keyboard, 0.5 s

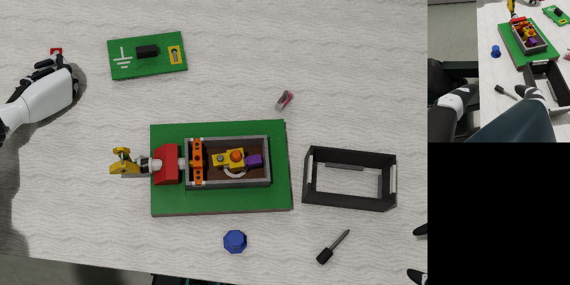R 274 781 120, -77 61 19, 25 1 97, 47, tips -5 58 202, 1 119 199, -12 80 139, -35 88 135, -57 99 133. L -305 982 495, -20 50 85, 98 8 19, 22, tips -15 86 185, -7 162 173, 5 111 123, 28 117 119, 51 127 115. Camera 1006, 0 94 33, 100 0 0

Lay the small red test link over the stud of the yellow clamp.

R> z3 L> d10 r21 s17 e5 x22
